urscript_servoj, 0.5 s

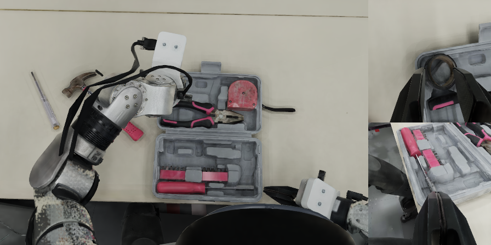R joints -34 -81 96 -9 40 -39 11, 154 -97 51, 27 85 -45, 95 -31 -1, 0. L joints -50 30 -33 12 -90 56 53, 351 86 51, 52 -6 -85, -12 -99 -1, 27. Camera 76 46 728, 27 2 -96, 7 -100 0
servoj([-0.6002, -1.4219, 1.6678, -0.1503, 0.6919, -0.6817, 0.1917]) # right
rq_move(255) # right
servoj([-0.8641, 0.5178, -0.5741, 0.2056, -1.5636, 0.9716, 0.9203]) # left
rq_move(171) # left

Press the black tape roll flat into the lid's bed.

servoj([-0.8156, 0.4934, -0.6386, 0.2507, -1.4401, 0.8828, 0.8068]) # left
rq_move(173) # left
